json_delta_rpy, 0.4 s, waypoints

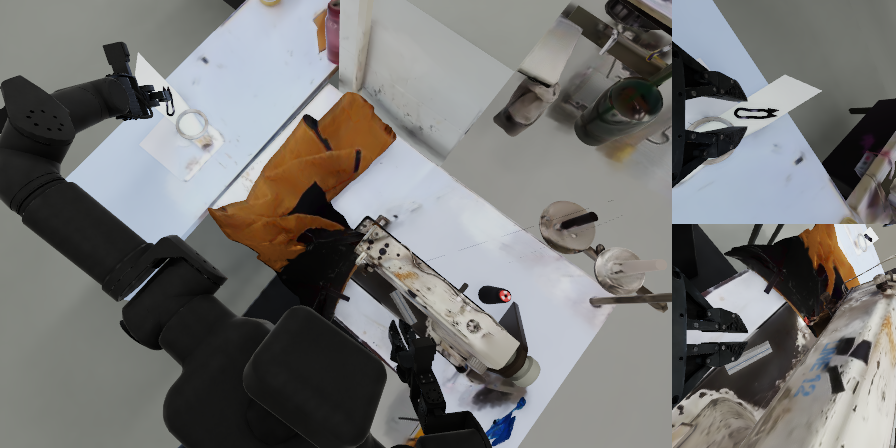R 219 -142 69, 37 52 -77, 74 -67 -9, 14. L 257 796 95, 29 41 -87, 82 -58 0, 41. Camera 169 36 1076, 15 12 -98, 65 -76 0

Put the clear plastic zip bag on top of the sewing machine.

{"right": {"position": {"x": 3.5, "y": -3.2, "z": -9.2}, "rotation": {"roll": -5.3, "pitch": -2.5, "yaw": 2.7}}, "left": {"position": {"x": 0.0, "y": 0.1, "z": 0.2}, "rotation": {"roll": 0.1, "pitch": 0.0, "yaw": 0.0}, "grip": 0.39}}
